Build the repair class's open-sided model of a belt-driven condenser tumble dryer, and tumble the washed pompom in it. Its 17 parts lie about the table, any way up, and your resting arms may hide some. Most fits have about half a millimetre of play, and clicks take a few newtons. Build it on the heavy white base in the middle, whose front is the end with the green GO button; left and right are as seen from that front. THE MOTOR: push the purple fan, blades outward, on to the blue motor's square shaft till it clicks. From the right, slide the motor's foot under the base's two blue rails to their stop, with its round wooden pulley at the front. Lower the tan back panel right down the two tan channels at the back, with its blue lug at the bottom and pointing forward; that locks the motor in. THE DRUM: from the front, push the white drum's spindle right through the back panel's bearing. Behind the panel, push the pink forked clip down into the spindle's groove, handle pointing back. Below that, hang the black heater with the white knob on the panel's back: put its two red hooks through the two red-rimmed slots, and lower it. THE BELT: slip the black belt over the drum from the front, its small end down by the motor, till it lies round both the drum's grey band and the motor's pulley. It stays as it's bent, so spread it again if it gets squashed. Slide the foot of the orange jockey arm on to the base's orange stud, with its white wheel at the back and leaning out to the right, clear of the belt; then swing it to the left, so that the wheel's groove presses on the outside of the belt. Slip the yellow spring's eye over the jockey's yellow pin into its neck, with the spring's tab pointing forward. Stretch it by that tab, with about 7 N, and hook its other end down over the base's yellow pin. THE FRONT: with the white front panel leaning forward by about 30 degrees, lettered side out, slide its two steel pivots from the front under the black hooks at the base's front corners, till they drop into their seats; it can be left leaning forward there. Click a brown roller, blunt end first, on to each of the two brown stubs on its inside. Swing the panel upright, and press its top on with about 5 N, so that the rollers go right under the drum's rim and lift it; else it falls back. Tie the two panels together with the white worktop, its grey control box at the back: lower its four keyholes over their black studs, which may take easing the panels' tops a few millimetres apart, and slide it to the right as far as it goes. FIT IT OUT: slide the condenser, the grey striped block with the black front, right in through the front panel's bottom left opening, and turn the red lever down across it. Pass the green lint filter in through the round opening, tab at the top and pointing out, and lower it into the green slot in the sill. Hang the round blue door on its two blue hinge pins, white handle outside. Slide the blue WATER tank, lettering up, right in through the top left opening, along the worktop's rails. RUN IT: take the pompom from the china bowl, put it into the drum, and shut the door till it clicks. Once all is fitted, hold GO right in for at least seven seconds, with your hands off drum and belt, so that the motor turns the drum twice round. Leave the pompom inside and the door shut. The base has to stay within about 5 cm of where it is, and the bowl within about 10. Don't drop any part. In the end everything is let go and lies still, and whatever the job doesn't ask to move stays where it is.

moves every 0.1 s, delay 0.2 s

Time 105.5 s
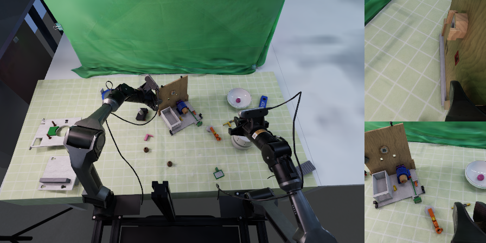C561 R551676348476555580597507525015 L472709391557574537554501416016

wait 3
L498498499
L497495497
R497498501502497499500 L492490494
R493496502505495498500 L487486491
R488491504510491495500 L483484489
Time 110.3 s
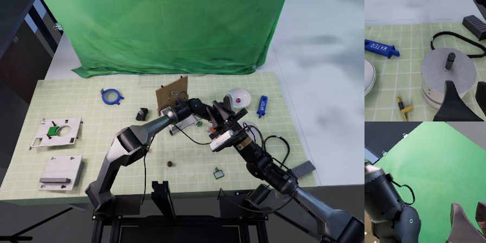C561 R521641339439474575561424523021 L556698353584555499498500400028

L512510500500499497500
L510510500
L510511500500499498500
L510510499
L510508500500498498500
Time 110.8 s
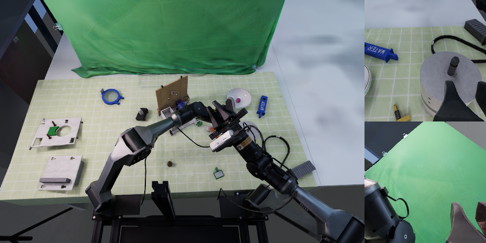C561 R521641339439474575561424524021 L560702353585552499499499400028

L508506500
L505504500
L504503500
L504503500
L503503500
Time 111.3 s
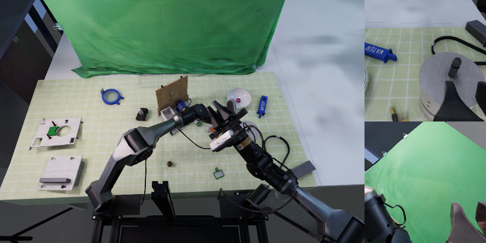C561 R521641339439475575561424524021 L561703352586551500500499400028

L503503500
L503503500
L502503500
L501502500
hold
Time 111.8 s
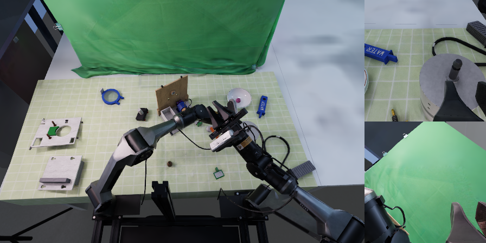C561 R521641339439475575561424524021 L562704352586551500501499400028

hold
hold
L507503500
L514506501500501499500
L512507500
L511509499
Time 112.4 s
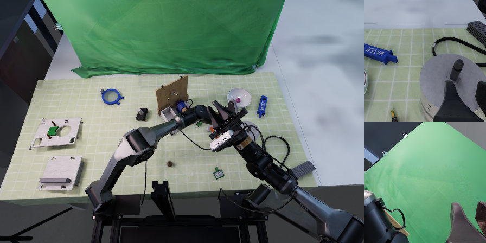C561 R521641339439475575561424524021 L564704353587550501501500400028

L510508499
L511506499
L508505499
L507505500
L506505500
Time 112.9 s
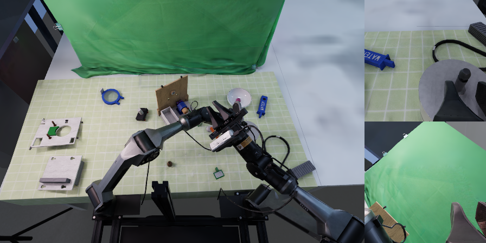C561 R521641339439475575561424524021 L569707352587549500500500400028

L507505500
L507506499
L505505498
L502504498
L500502498
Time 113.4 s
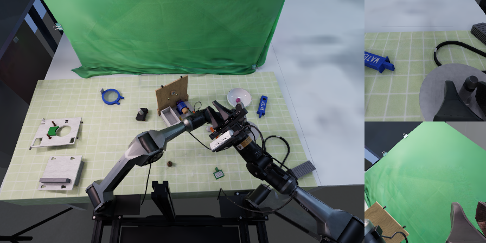C561 R521641339439474575561424524021 L572709353587549500500500400028

hold
hold
L499501498
L499501498
L499501498
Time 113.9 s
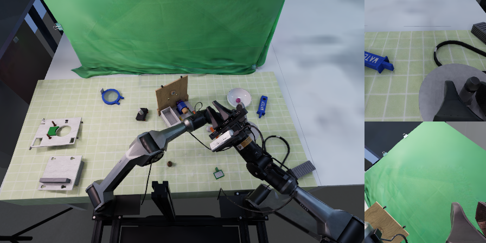C561 R521641339439474575561424524021 L572709353587550501501500400028

hold
hold
hold
hold
L500500500500500499472
L500500500500500499472
